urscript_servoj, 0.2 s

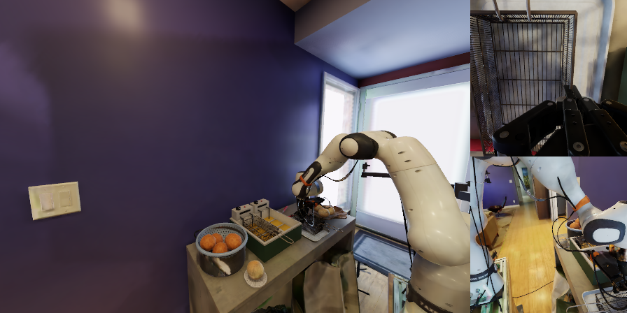R joints -20 26 -9 -119 1 146 -17, 514 -295 70, -1 -5 -100, 19 98 -6, 3. Camera 135 714 637, 70 -70 -12, -71 -71 -1
servoj([-0.3531, 0.4517, -0.1576, -2.0729, 0.0179, 2.5472, -0.2972])
rq_move(245)

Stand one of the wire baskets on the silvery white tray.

servoj([-0.3468, 0.4755, -0.1639, -2.0514, 0.0079, 2.5501, -0.2872])
rq_move(255)
